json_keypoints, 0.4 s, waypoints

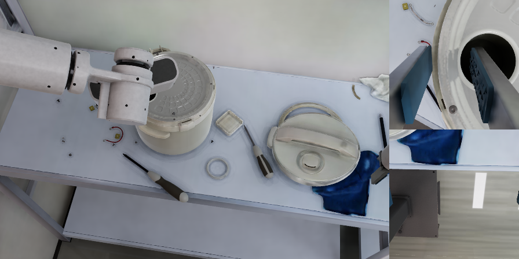R 417 -412 211, 3 2 -100, 3 -100 -2, 94. L 537 153 195, 35 20 -92, 48 -88 -1, 28. Camera 65 -57 983, 46 7 -88, 16 -99 0
{"right": {"points": [413.9, -414.4, 331.4, 415.8, -354.7, 212.7, 418.9, -468.6, 210.2]}, "left": {"points": [495.1, 129.0, 304.6, 548.5, 131.4, 194.4, 525.4, 174.0, 194.8]}}

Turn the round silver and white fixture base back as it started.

{"right": {"points": [414.7, -413.0, 333.2, 416.7, -353.3, 214.5, 419.8, -467.2, 212.0]}, "left": {"points": [506.8, 143.2, 305.0, 556.0, 148.7, 195.2, 550.1, 167.8, 195.4]}}
